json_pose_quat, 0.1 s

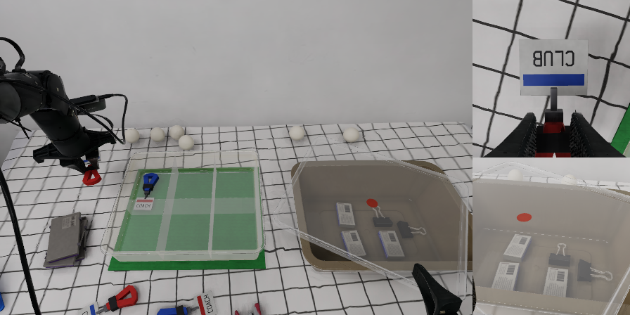R 177 -274 145, 94 10 -33, 12 -99 3, 100. L 436 347 85, 19 8 -98, 37 -93 0, 20. Camera 13 18 546, 69 2 -73, 0 -100 -3
{"right": {"position": [0.177, -0.274, 0.145], "rotation": [0.022, -0.813, -0.059, -0.578], "gripper": 0.100}, "left": {"position": [0.436, 0.347, 0.085], "rotation": [0.022, -0.977, -0.185, -0.103], "gripper": 0.020}}

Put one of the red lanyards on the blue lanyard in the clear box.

{"left": {"position": [0.435, 0.339, 0.091], "rotation": [0.020, -0.980, -0.170, -0.103], "gripper": 0.013}}
